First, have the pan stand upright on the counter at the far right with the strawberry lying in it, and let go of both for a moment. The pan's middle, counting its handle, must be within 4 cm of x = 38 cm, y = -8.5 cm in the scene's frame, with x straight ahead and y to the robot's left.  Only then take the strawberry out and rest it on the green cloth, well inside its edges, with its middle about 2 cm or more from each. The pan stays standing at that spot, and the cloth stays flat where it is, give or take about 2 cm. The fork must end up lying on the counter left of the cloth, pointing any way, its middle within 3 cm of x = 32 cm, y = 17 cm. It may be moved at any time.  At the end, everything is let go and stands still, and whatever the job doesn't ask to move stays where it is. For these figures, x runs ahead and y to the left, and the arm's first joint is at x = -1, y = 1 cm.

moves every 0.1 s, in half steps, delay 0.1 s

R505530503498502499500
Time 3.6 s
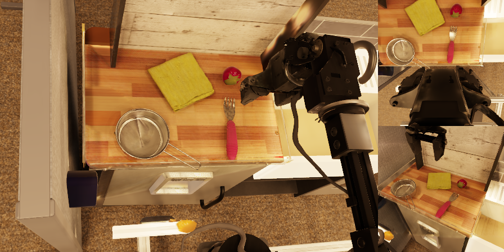C564 R557625316498599512401499490048

R515562503494506498500
R514556500492506497500
R517562500489506498500
R517570504491506499500
R520580499489508498500
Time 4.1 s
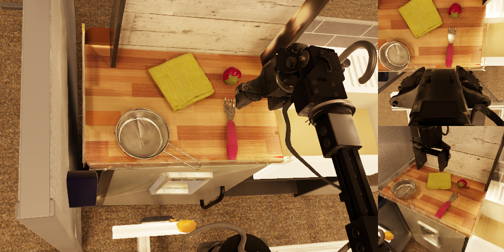C564 R559637318499599511400499492048

R520580499489508498500
R519580501489506498500
R519578501488506497500
R518574498488506497500
R515564496489506498500
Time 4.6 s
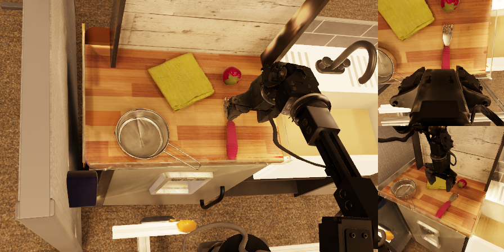C564 R563655320500600507400500496048

R513556495491506499500
R511546495493506500500
R510538492494504498500
R507526493494502498500
R506522492
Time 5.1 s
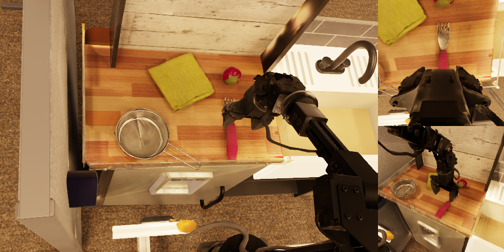C564 R564664321500600504400500499048

R504522493
R504522493
R504522491
R504522491
R504522491
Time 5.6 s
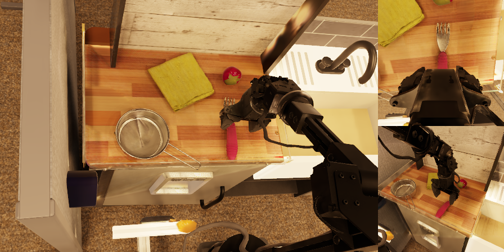C564 R564667321500600504400500499048

R506518492
R504510493
R503508492
R503506492
R503506492
R504506493
R503504495
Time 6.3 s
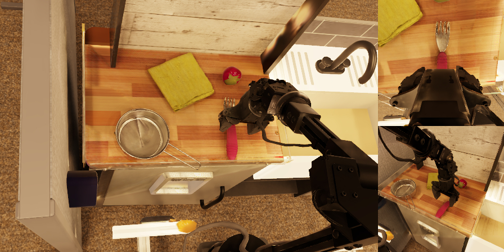C564 R565669321500600503400500499048

R502504497
hold
hold
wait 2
R501522496
R503544492500498500500
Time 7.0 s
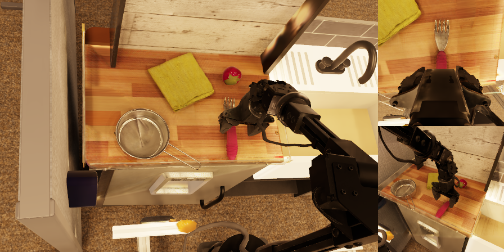C564 R565670321500600504400500499048

R502546489
R502534494
R499518497500498500460
R499508497498498499460
R498500499498500499466
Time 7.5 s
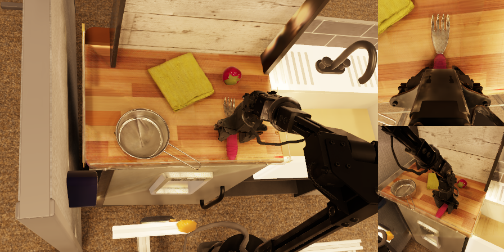C564 R566678320501600503400501499021

R498500499500500500480
R500500500500498500480
R498500499500498500480
R498470499
R500440500
R501434503
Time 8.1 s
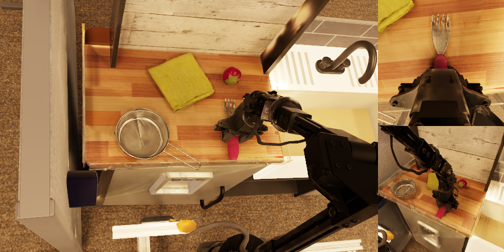C564 R565676319500600501400500499021

R501440503
R501464503
R500482507
R501490506
R499492504
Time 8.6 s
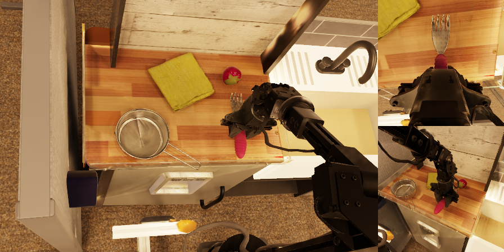C564 R565668318500600501400500499021

R501492503
R499492504
R501494503
R501496503
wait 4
R471498507500504500490
R441496513500508500490
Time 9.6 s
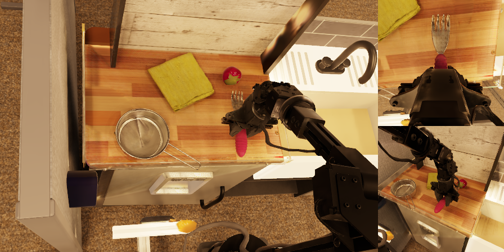C564 R565667319500600502400500501021

R439498512497504501490
R437500511497502501490
R432500512500506500490
R422504512498506499490
R448506506
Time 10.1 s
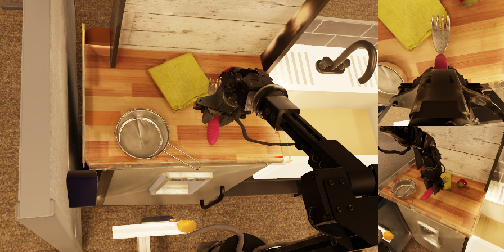C564 R548665323500600503400500509021

R449506507497502501490
R437506511497506501490
R425506514497506501490
R448508506
R449508507497502498490
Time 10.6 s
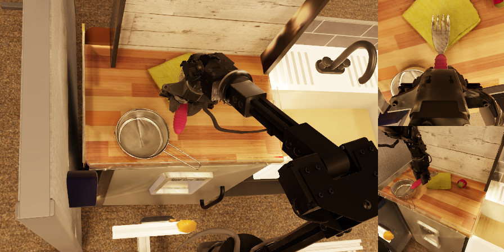C564 R534664326499600503401499512021

R436506510496508499490
R424508512497506501490
R449510504
R451510505498504499490
R438510509497508498490
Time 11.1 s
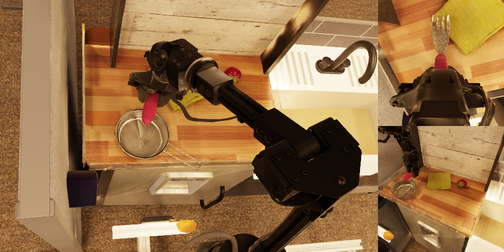C564 R521664329499600503402499520021

R426510513498506499490
R452512504
R468530500497500498490
R474542502497504498490
R476544503
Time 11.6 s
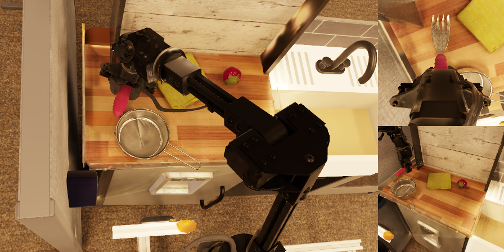C564 R510667331500600501403500524021

R485542497
R493538500
R497532501
R499530497
R499526497
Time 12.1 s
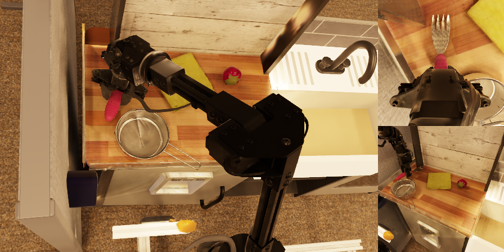C564 R507673332500600501403500524021

R501526496
R499524497
R499526497
R499524497
R501518496498500499514
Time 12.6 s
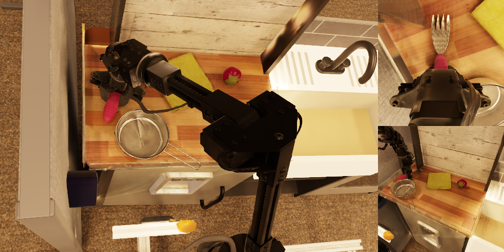C564 R507676332500600502403499524021

R501512496498500499511
R501510496500500500509
R501510496
R502510497
R502508497
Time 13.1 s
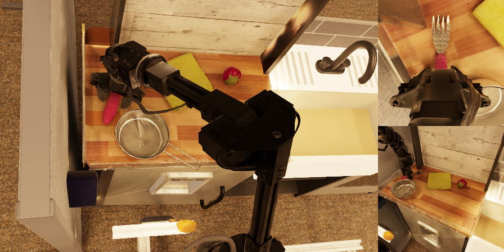C564 R507677332499600502403499524030

R499506497
R499504497
hold
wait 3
R501464503
R500428500
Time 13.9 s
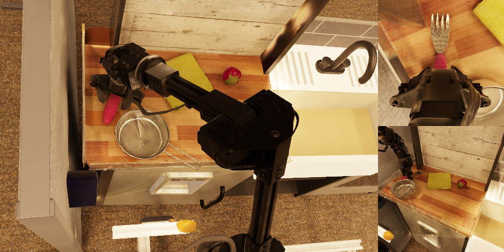C564 R507677332500600501403500524030

R515422506500500500517
R529424517503498502517
R551452525503498502510
R570474533
R579484534502502501500
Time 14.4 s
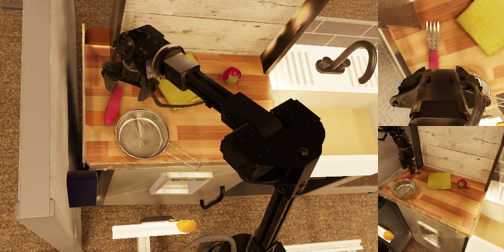C564 R515665335500600501402500521047

R550488519
R548490518500500500500
R562490523
R574488526502500501500
R555488518
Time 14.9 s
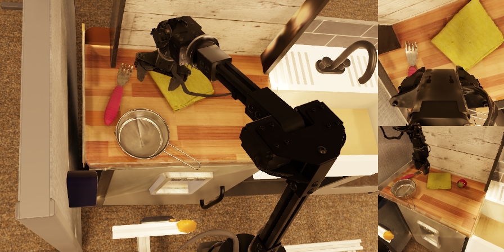C564 R529665340500600501402500519047

R555488518500500500500
R563488521
R574488526502500501500
R555490518
R553490519500500500500
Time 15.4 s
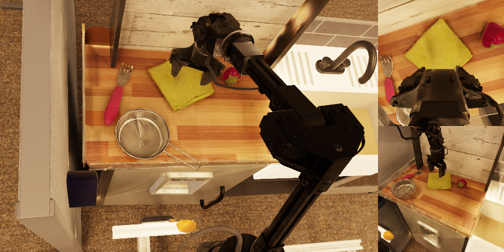C564 R543665344500600501402500519047

R564488524
R573488528
R555494518499502502500
R546498514
R546500514497498501500
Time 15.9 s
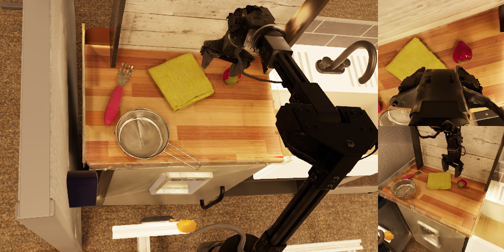C564 R555663349500600503401500515047

R542498514
R540498513
R529498510
R520498506
R513504502
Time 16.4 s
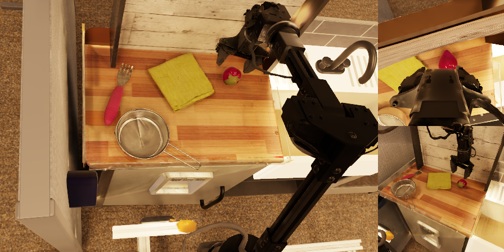C564 R563663352501600503401500514047

R511508502
R509510501
R509510504
R509510504
R508508503
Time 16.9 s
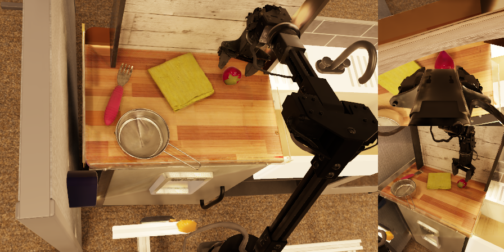C564 R564666352501600500401501514047

R507502504
R505498503
R503498502
R505498503
R505496503
R503498502
hold
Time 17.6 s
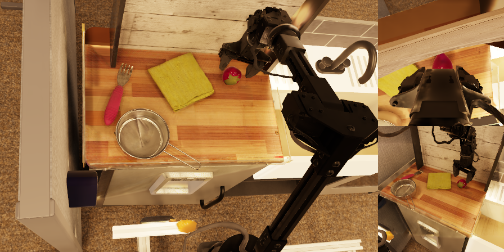C564 R565667352501600500401501515047

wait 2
R501520498
R502540497
R502544494
R500542490
R498534492
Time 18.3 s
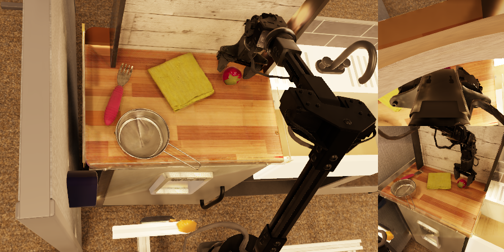C564 R565673354501600503401500515047

R498528492
R499516494498498499495
R499508494498498499495
R499504494497500501492
R499504494497500501492
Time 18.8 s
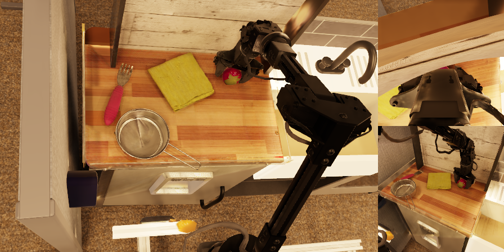C564 R565676353501600503401500514042

R500504493497500501492
R500502493497500501492
R499502494497500501492
R498502496498500499492
R499502497500500500495
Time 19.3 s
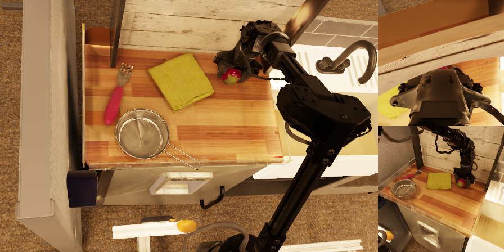C564 R565676353501600503401500514034

R499502497500500500506
R501468496
R498434499
R500430500
R500432507
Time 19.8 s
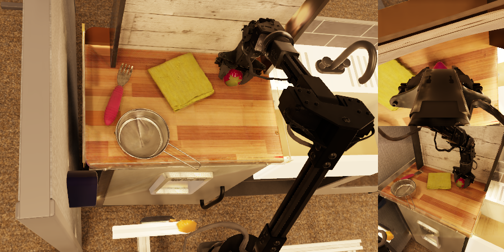C564 R565672351501600499401501514034

R499456509
R500476510
R498486506
R498488506
R498488506
R500488507
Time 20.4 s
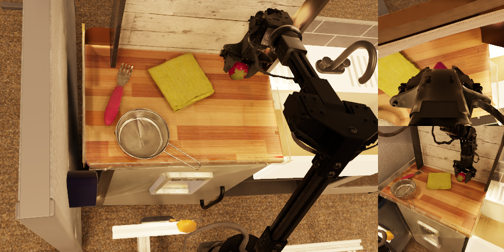C564 R565667351501600500401501514034

R499492504
R499494502
R501496503
hold
hold
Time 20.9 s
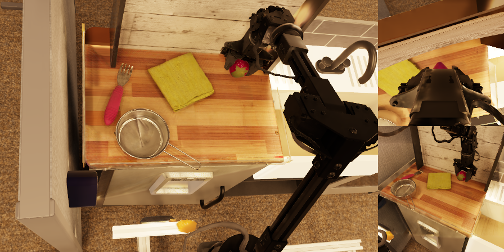C564 R565666352501600501401500514034

hold
R477498480500488500500
R455500460500478500500
R463500470500482500500
R457502471502480501500
R449502461502476501500
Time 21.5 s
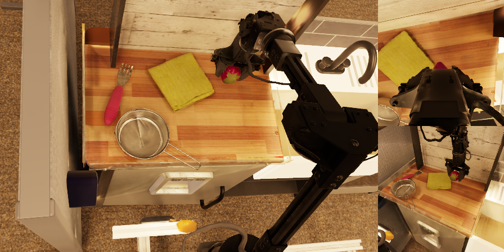C564 R559665346501600500400501502034

R450502459502476501500
R444502457502474501500
R442504454500474500500
R449502458501476498500
R447502457503474499500
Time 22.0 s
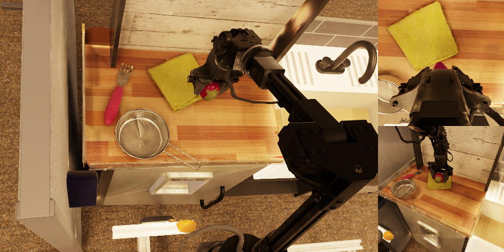C564 R546665335501600500402501481034

R444502455502472501500
R447502457500474500500
R446502459502474501500
R444502455502472501500
R448502455502474501500
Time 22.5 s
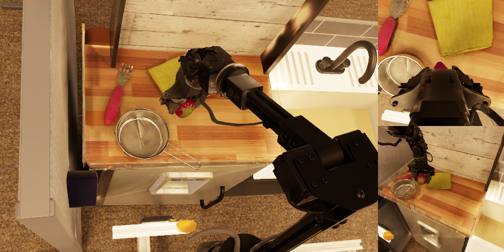C564 R533664324501600500408501460034

R447504457502474501500
R445506453502472501500
R454508461500476500500
R467522473502484501500
R476534482502490501500
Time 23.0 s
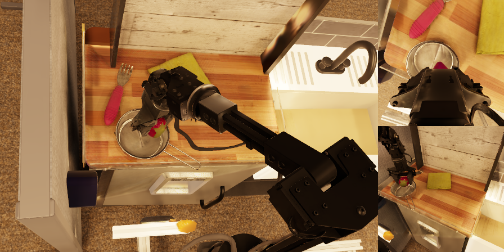C564 R523665316500600501417501444034

R483536482498494499500
R493536488
R500534493
R502532494
R501528496
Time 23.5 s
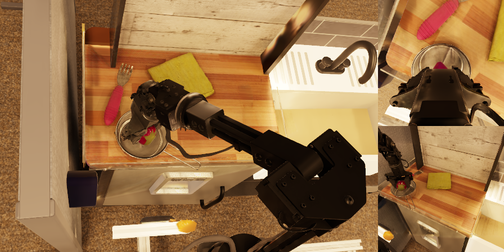C564 R520671314499600503420501440034

R501522496
R501522496
R502524494
R503526495
R502520494
